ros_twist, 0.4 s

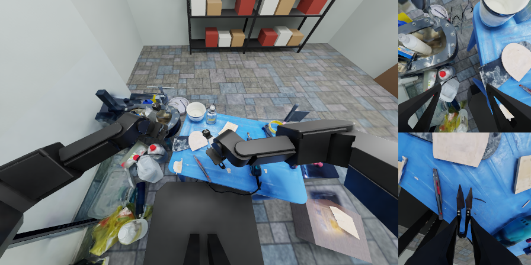R 373 -55 79, 2 2 -100, 60 -80 -1, 24. L 502 223 99, 39 -17 -91, -39 -92 0, 86. Base. Camera 218 25 568, 50 0 -87, 1 -100 0

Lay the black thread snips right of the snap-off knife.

right_twist: {linear: {x: -0.023, y: 0.007, z: -0.086}, angular: {x: -0.02, y: 0.02, z: 0.00}}
right_gripper: {position: 0.020}
left_twist: {linear: {x: 0.000, y: 0.000, z: 0.000}, angular: {x: 0.00, y: 0.00, z: 0.00}}
left_gripper: {position: 0.088}
cmd_vel: {linear: {x: 0.000, y: 0.000}, angular: {z: 0.000}}
